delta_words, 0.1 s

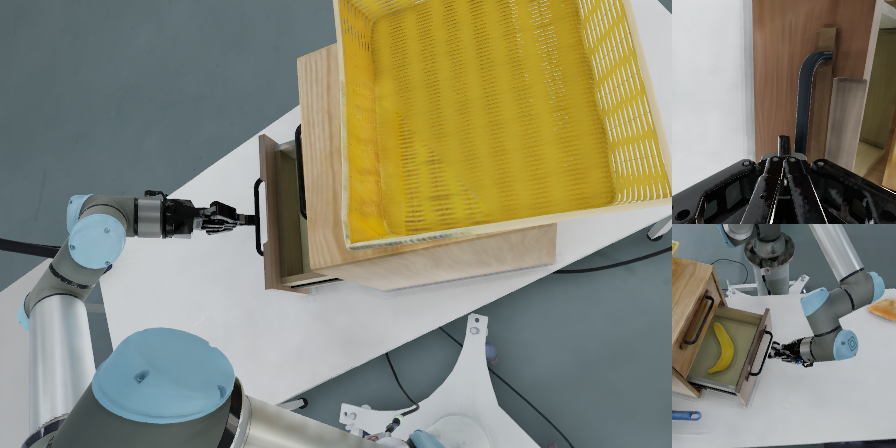R -536 757 232, 70 71 6, 70 -70 10, 0. Camera 887, -40 88 24, 91 42 0

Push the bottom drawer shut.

R right 54 down 10 away 6 tipaway 2 cw 1 tipright 2 open 1
